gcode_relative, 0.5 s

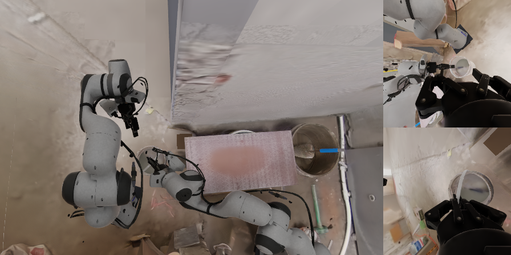R 239 381 273, 29 56 -78, -30 -72 -63, 9. L 331 504 428, -68 -37 -63, 34 60 -72, 89. Camera 213 334 1624, 19 -7 -98, 31 -94 13

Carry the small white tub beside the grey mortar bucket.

T1 G91 G1 X0.1 Y-0.4 Z14.5 A0.1 B0.1 C0.0 S0.0
